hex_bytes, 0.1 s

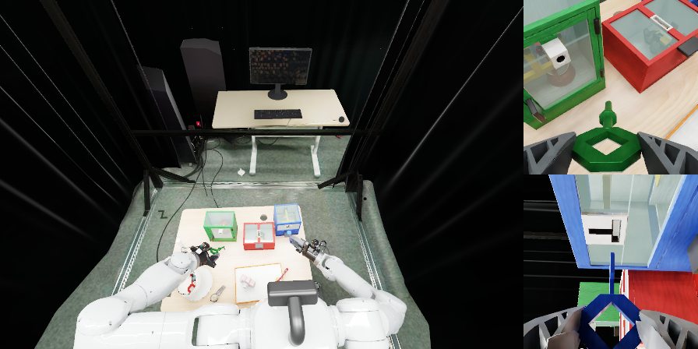R 150 1154 485, -79 0 62, 0 100 0, 40. L -248 1073 393, 37 76 53, 81 1 -58, 42. Camera 1274, -1 77 64, 100 1 0

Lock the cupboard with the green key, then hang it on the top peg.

800800800800800800FFF8277EC7F476874B83FFFF
